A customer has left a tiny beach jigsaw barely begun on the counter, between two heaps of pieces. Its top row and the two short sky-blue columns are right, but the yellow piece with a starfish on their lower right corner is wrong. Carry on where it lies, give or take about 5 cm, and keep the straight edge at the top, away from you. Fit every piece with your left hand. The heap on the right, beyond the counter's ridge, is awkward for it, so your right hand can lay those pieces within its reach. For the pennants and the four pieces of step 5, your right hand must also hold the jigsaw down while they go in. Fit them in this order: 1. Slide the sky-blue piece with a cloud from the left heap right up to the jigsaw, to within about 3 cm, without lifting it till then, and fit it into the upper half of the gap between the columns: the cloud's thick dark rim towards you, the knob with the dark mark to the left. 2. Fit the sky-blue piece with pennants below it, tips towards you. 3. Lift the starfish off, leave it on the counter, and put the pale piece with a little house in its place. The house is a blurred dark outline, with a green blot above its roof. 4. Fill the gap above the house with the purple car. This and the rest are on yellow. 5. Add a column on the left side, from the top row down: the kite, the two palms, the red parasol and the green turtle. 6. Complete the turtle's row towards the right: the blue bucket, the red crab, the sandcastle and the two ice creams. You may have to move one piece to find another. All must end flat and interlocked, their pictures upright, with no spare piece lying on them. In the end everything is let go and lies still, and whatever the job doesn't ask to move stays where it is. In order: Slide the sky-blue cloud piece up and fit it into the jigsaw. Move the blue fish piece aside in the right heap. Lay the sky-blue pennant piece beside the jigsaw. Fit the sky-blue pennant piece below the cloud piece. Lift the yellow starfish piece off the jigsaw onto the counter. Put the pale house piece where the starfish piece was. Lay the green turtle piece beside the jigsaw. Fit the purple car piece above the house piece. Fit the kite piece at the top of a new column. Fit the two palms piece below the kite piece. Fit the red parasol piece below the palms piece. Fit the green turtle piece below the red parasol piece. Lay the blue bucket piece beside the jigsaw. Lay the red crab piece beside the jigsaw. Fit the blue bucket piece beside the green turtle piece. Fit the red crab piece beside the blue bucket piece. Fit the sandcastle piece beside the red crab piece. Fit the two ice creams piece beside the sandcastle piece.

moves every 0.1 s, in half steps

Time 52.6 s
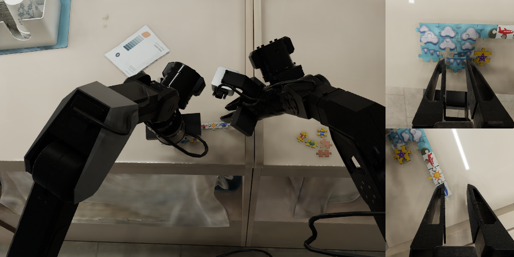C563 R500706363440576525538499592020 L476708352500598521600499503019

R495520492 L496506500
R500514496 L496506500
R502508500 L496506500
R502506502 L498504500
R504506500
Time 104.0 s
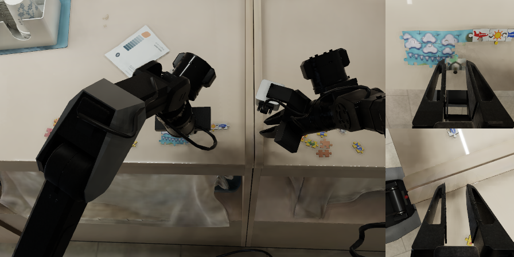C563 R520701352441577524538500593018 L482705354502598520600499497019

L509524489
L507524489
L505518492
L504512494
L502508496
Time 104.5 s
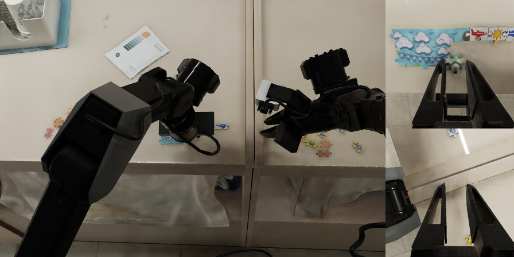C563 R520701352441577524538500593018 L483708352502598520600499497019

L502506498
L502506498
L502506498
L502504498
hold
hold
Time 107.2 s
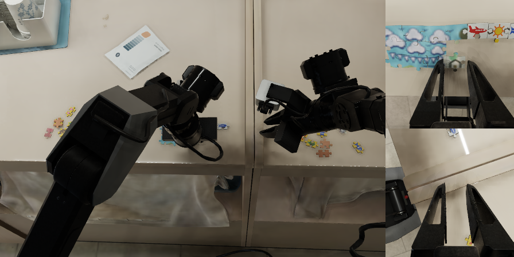C563 R520701352441577524538500593018 L484711351501598520600500496022

L504486504
L502490506500500498487
L498498506500500498487
L496506504500500500494
L496510504
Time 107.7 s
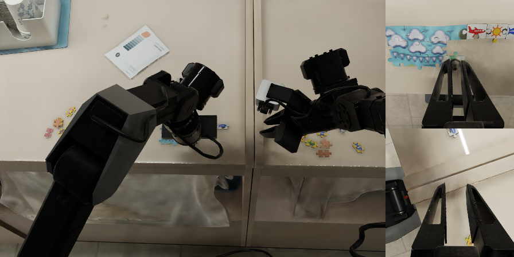C563 R520701352441577524538500593018 L484710352501598520600500497008

L498516502
L498518502
L498514500
L498508500
L498498502
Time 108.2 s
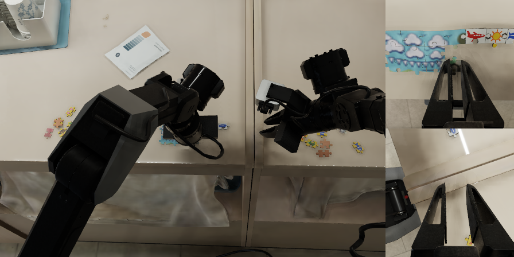C563 R520701352441577524538500593018 L485711352501598520600499497008

L500490504
L499480488500500500526
L498472470500500500526
L500476476500502500514
L505488490
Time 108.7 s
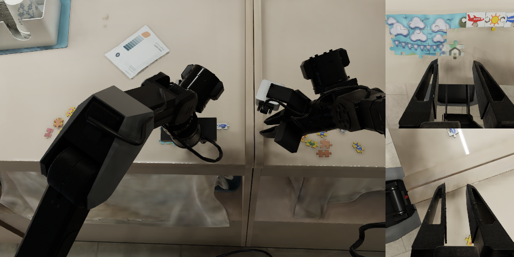C563 R520701352441577524538500593018 L484707349501598520600499496033

L502498498
hold
hold
hold
R520506499495502484506 L508498501500516500506
R542512497488504471506 L516494505500534500506
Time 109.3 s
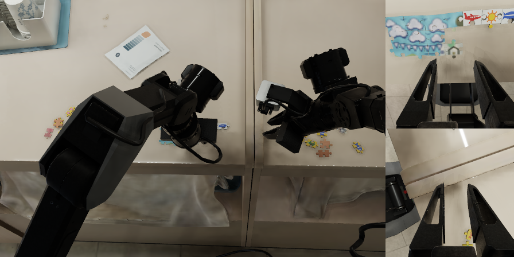C563 R521701351444579524539500592021 L484707349502598520600500491036

R567514487481504455496 L521492509500542500494
R589520478476502444493 L523490510500542500491
R576518474479500453495 L509504509500524500495
R558514476484498467500 L494518506
R535518489491498483500 L488524505
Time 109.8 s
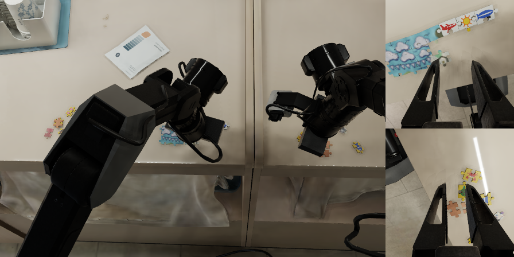C563 R539705346480597510539499592017 L488706351507598520594500465031

R518522503496500496500 L484522505
R513524507 L488514505
R512520505 L494506502
R506512502
R504508498
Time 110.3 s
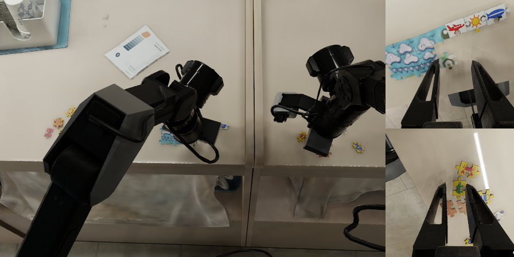C563 R542709347482598508539500592017 L486708351507598519594500465031

R502506498
R502504498
R502504498
R502504498
R500504498
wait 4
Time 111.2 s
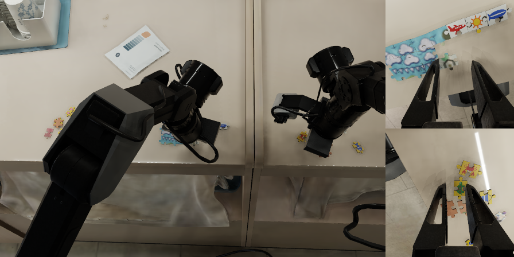C563 R542709347482598508539500592017 L486709351507598519594500465031

L494504502500500500478
L486508507500500498478
R508504501 L486512505500498500489
R516508503 L492510501
R516510503 L500510498
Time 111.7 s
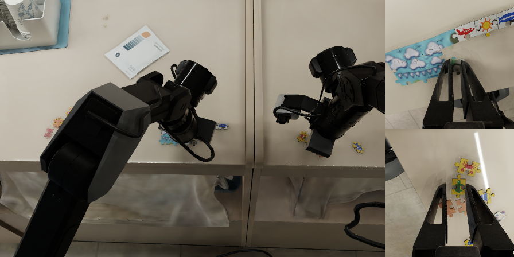C563 R544710347482598508539500592017 L484710353508598519594499466008

R510510501 L500512498
R502510500 L500508498
R502510500 L500506496
R502508500 L500506498
R502506500 L500504500498498500500
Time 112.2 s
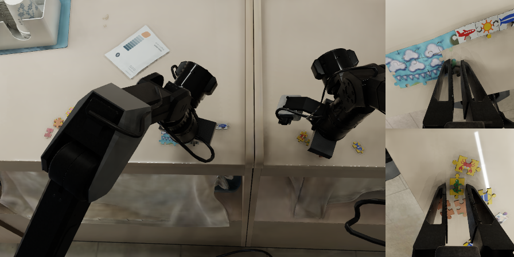C563 R544712347481598508539500592017 L484711353508598520594499466008

R502506500500500498492 L500504500
R502506500500500498492 L498508498
R502506500500500498495 L498506496
R502506500 L498502496
R502498502 L500496502500498500500
R500488504500500498505 L502490504502498500500
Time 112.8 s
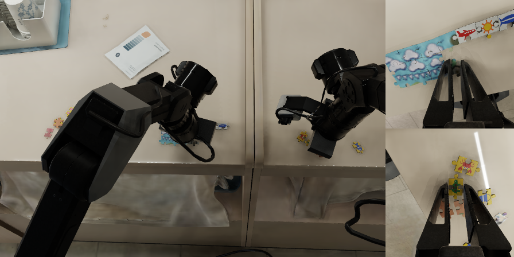C563 R544712347481598508539500592013 L484711353508598519594499466008

R500486504 L500486498502500500527
R498484504 L499484490500500500527
R498486504 L497482488500500500514
R498484504 L497480488
R498484504 L499480488500500502500
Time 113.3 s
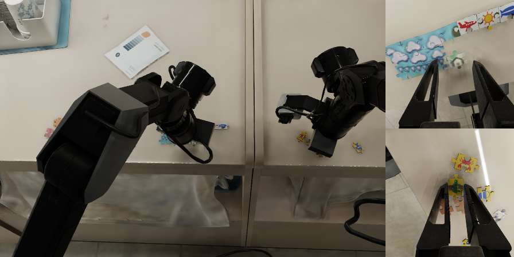C563 R545711347483598507539501592013 L483709351507598519594499466033

R498482504 L499480490
R498484504 L501482490
R498486506 L504486494
R498488506 L504490496
R496488504 L504492498
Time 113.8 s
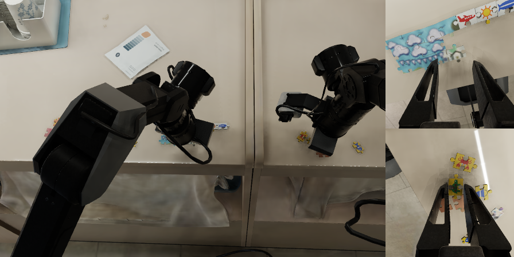C563 R545710347482598507539500592013 L483708350507598519594499466033

R498490502 L504492498
R500494502 L504492498
L502494498
hold
hold
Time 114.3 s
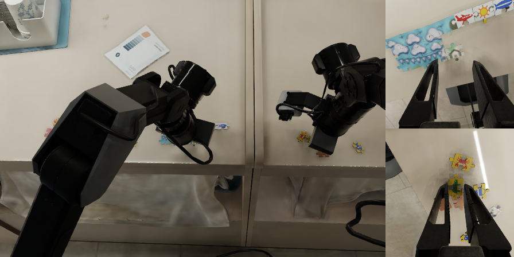C563 R545709348482598508539500592013 L484707350507598519594500466033

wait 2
L518494503500498500506
L537490507500496500506
L527500510502498498494
L503520508500500500491
L486526505498500500495
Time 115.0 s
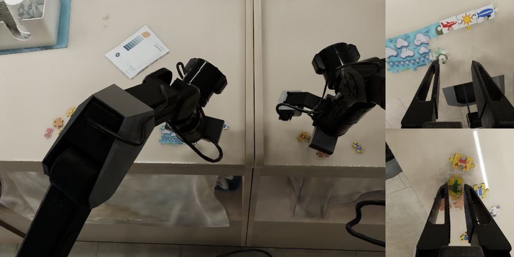C563 R545709348482598508539500592013 L488706350507598520595499468031

L484526507
L488516507
L492510505
L496506502
L496506502
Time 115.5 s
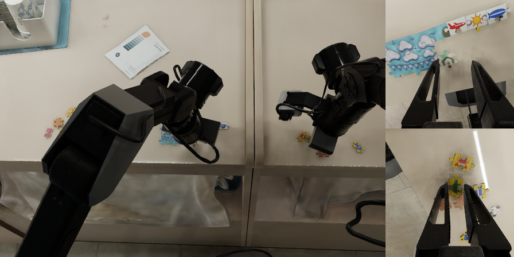C563 R545709348482598508539500592013 L486708351507598519595500468031

L496504504
L498504504
L498504502
hold
hold
